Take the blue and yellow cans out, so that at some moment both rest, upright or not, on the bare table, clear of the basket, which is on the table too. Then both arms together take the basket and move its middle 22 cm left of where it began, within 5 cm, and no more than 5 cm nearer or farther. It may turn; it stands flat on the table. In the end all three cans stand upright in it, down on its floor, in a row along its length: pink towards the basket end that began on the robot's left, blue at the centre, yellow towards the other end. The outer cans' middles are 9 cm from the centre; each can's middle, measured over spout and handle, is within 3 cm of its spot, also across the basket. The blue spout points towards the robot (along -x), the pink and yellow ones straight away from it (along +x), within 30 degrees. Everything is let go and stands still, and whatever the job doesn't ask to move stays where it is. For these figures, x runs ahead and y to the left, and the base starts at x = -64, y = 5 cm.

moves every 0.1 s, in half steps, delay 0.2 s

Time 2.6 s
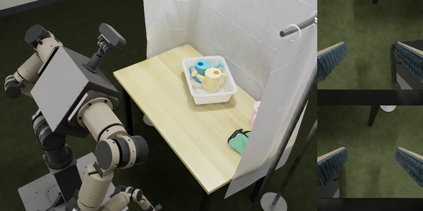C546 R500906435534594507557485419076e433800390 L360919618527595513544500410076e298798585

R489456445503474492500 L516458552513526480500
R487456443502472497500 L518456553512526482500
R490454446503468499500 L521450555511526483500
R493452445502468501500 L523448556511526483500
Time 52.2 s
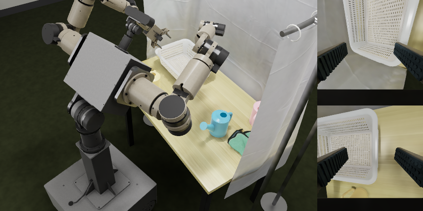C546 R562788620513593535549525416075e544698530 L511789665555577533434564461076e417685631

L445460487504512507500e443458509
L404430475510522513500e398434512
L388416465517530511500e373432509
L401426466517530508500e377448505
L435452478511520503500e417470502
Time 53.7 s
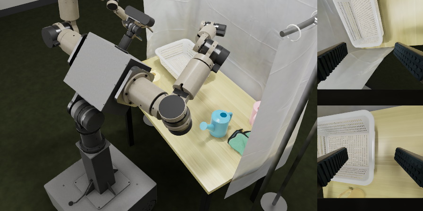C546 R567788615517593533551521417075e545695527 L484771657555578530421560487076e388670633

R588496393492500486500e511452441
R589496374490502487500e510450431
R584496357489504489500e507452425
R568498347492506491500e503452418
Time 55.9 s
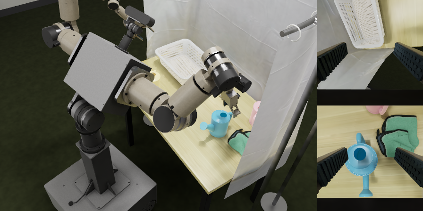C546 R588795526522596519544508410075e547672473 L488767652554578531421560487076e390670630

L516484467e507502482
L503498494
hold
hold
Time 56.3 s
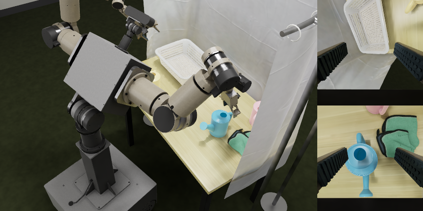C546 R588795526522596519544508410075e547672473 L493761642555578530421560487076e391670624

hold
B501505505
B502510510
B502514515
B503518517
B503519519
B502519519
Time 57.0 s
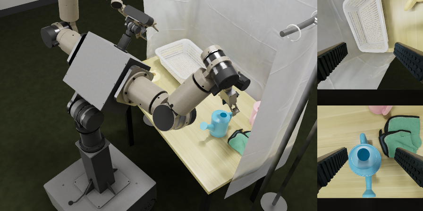C546 R587795530522596519545508411075e546672476 L491761644555578531421560487076e389670625

B502519519
B502519519
B502519519
B502519519
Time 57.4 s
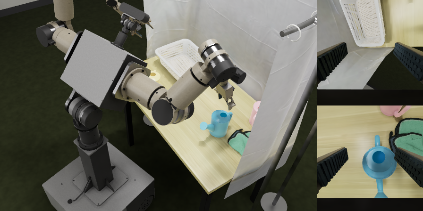C546 R583795542521596520548508413075e544672486 L482761652553578533422560483076e382670629

B501520519
B501520519
B501520519
B502519519
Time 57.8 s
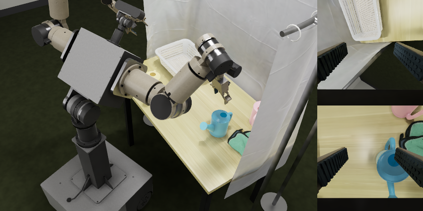C546 R579795550521596521551508414075e543672494 L475761658552578535422560481076e376670631

B502519519
B502519519
B502519519
B501520519
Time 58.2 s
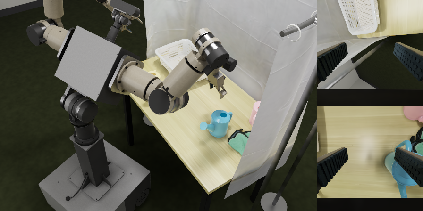C546 R575795560520596522554508416075e540672503 L467761664551578536423560478076e368670634

B501520519
B501520519
B502519520
B502519520
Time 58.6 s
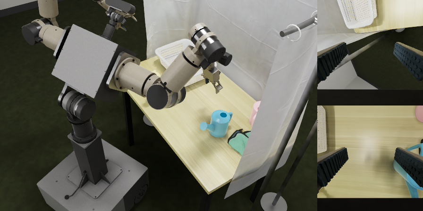C546 R570795570519596522557508418075e537672511 L459761670550578538424560476076e361670636

B502519519
B502519519
B502520519
B502520519
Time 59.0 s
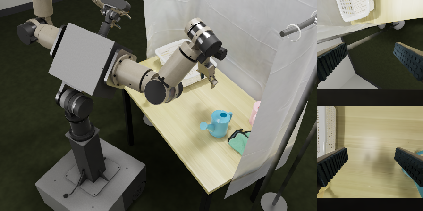C546 R565795580518596523560508420075e534672520 L450761675548578540425560473076e354670638

B501520519
B501519519
B501519519
B502519519
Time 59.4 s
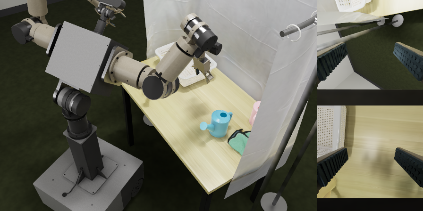C546 R560795589518596524562508422075e531672528 L441761681547578542426560470076e347670640

B502519519
B502520519
B502520519
B502520519
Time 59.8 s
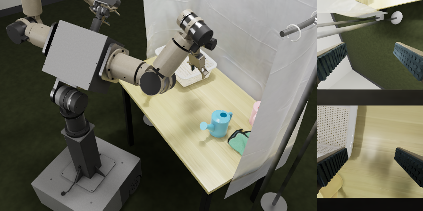C546 R554795598517596524565508425075e528672536 L433761685545578543427560468076e339670642

B502519519
B502519519
B502519519
B502519519
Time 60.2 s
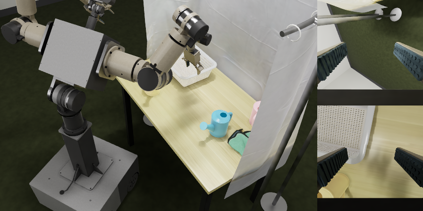C546 R548795607516596525568508427075e524672544 L423761690544578545428560465076e332670643

B502520519
B501515514
B500510509
B500505505
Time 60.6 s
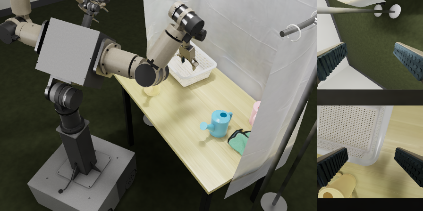C546 R542795616515596525570508429075e520672552 L414761694542578546430560463076e325670644

hold
hold
hold
hold
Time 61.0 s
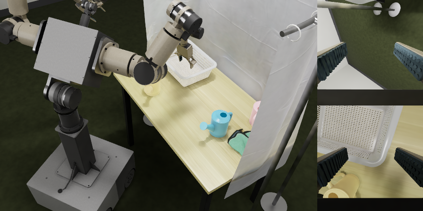C546 R539795619515596526571508430075e519672554 L411761696541578547430560461076e321670644

R512496497e505500491
R539490484501504497500e507500477
R574480465503508492500e506500462
R604474445501510488500e507500448
R623472423499512487500e511504438
R630472400499514489500e512510426
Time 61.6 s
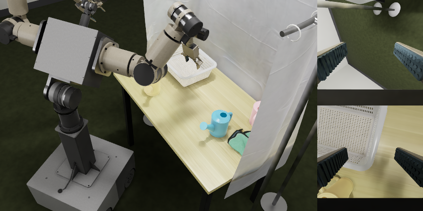C546 R552792613520595526569505428075e520672548 L411761696541578547430560461076e321670644

R625480380498514492500e513514419
R614492365497514495500e514522416
R596504356497514499500e516528415
R573520353496512502500e515534418
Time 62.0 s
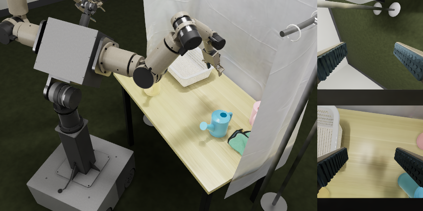C546 R583787585530593521561498421075e523676530 L411761696541578547430560461076e321670644

R552534361495510504500e515538424
R535542376497508508500e516540435
R519544394500504509500e514538445
R507542415500502509500e513534456
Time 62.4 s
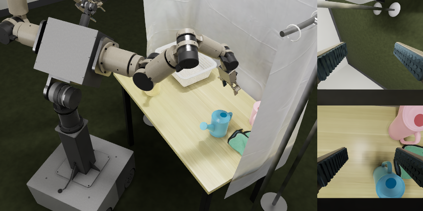C546 R594793557528595516555497417075e526682515 L411761696541578547430560461076e321670644

R502534442499502507500e510528469
R501522469e508516483
R500508491e502506495
hold
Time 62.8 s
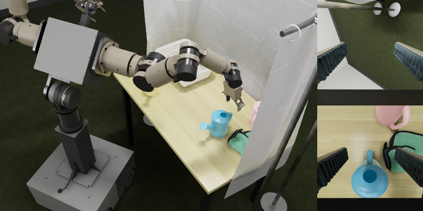C546 R596802540523596514554500416075e528689506 L411761696541578547430560462076e322670644

hold
hold
hold
R497510504500500500467
R494522505500498500467
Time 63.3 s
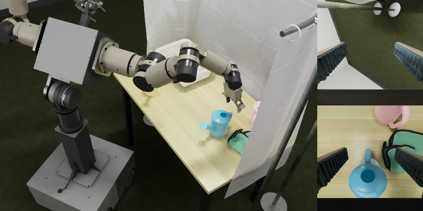C546 R596802540523596514554500416075e529690506 L411761696541578547430560462076e322670644

R494526505499498503476
R497516504499500503494
R498516501
R500524500
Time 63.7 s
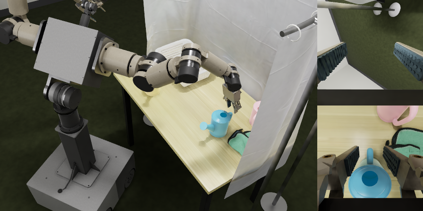C546 R595806541522597514554500416042e531691506 L411761695541578547430560462076e322670644

R500526500
R500526500
R500526500
R498524501
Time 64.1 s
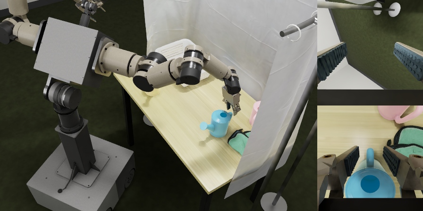C546 R595811541522596514554500416042e533693506 L411761695541578547430560462076e322670644

R497522499
R499516498
R500510500
R500506500500500500460
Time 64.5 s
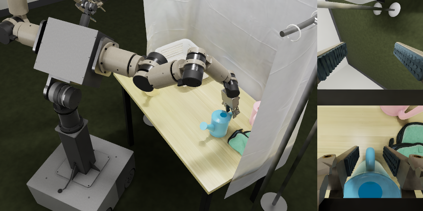C546 R595816541522597514554500416042e535695506 L411761695541578547430560462076e322670644

R500502500500500500460
R500500500500500500472
R500500500500500500486
R500500500500500500486
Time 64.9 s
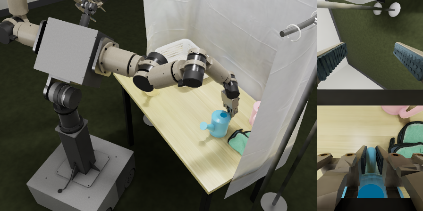C546 R595817541522597514554500416015e536696506 L411761695541578547430560462076e322670644

R500500500500500500486
R500488500
R500476500
R503440501
R503408501
R503400501
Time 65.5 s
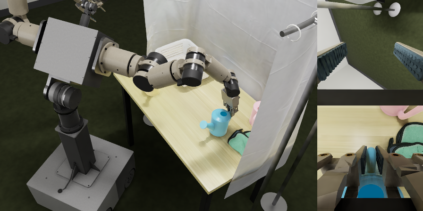C546 R594812541521597514554500416015e533694506 L411761695541578547430560462076e322670644

R503400501
R495414537501516497490
R486428573501532497490
R480434580497532499490
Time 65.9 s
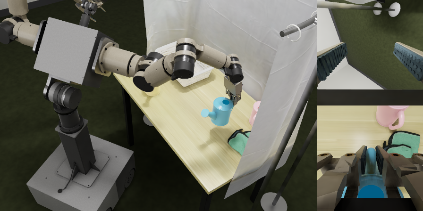C546 R594791542522597514551501414015e524684510 L411761695541578547430560462076e322670644

R481434582497532499490e465450612
R483434581500534500490
R482434579498534501490
R490464545497518499490
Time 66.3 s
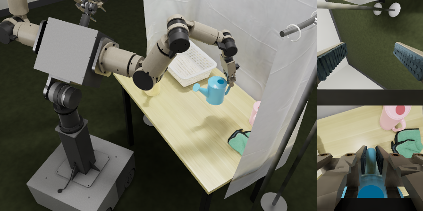C546 R590776560525596508526501403015e516673530 L411761695542578547430560462076e322670644

R500494509
hold
hold
hold
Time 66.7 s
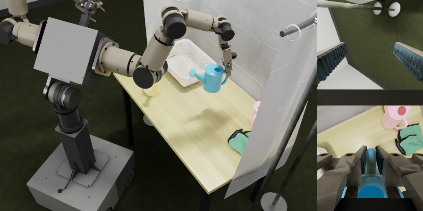C546 R588769569526596504515500401015e512670543 L410761696541578547430560461076e321670644

R505496506e502500504
R518486525497498495490e504500522
R530474555493496490490e506502550
R537466589492492488490e509508575
R534470623492488488490e510516592
R519482653493486490490e512526605
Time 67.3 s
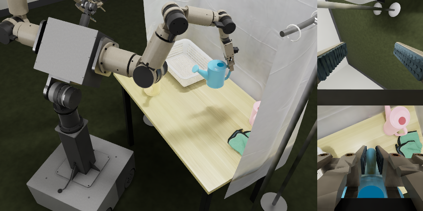C546 R594764581532595501518495402015e513672553 L411761695542578547430560462076e322670644

R500500679497482493490e511536612
R475522695498478496490e511548612
R448546699498478501490e509558608
R424562691501478506490e506566601
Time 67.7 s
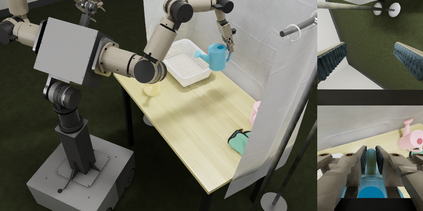C546 R595762614537593503529491405015e515678573 L411761695542578547430560462076e322670644

R408574670503478512490e502568588
R403574641504482514490e501566572
R408566610502486514490e500558557
R426552577501488511490e499546540
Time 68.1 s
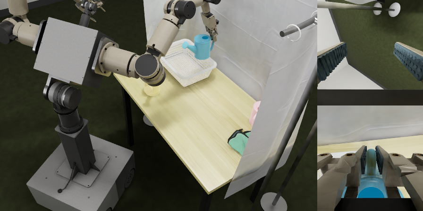C546 R578776655531595510544496410015e516691594 L411761695541578547430560462076e321670644

R457530540501494506490e497524521
R486510513e498508505
hold
hold
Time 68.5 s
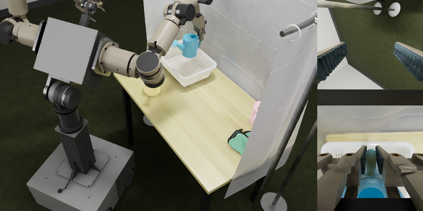C546 R564785670523596513551500414015e516700602 L410761696541578547430560461076e321670644

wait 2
R495508504
R492516511
R494522507
R498526501
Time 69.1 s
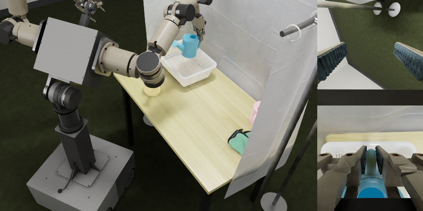C546 R563786670523596513551500414015e516701603 L410761696541578547430560461076e321670644

R499526498
R500526500
R500520500
R499520498
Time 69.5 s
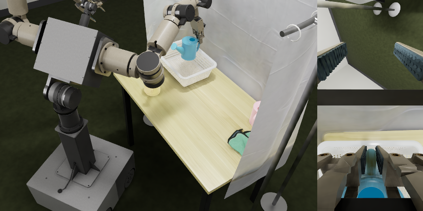C546 R563792671523596513550500414015e516703604 L410761696541578547430560461076e321670644

R500526500
R500528500
R499526498
R497526499
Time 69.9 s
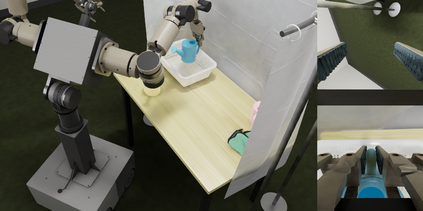C546 R563798671523596513550500414015e516705605 L410761696541578547430560461076e321670644

R498526501
R500522500
R500524500
R500526500
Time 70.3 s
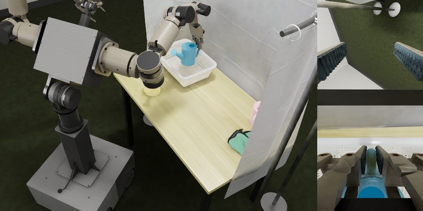C546 R563803671523596513550500414015e516707606 L410761696541578547430560461076e321670644

R499526498
R499526498
R500526500
R500528500
